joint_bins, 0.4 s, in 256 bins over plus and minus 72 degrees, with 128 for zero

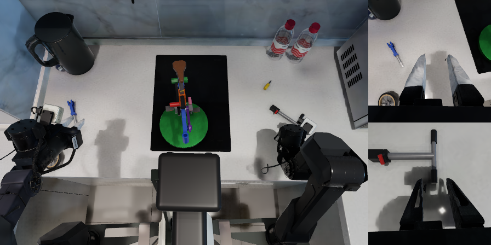R joints -5 100 -12 -57 -26 26, 312 -420 48, 58 -47 -67, -64 -77 -1, 28. L joints 3 64 -45 3 -13 10, 329 302 246, 76 -20 -62, -25 -97 0, 25. Camera 74 -20 929, 32 0 -95, -4 -100 -1

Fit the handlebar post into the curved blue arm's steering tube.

122 146 124 110 133 125 69 128 128 128 128 128 128 62
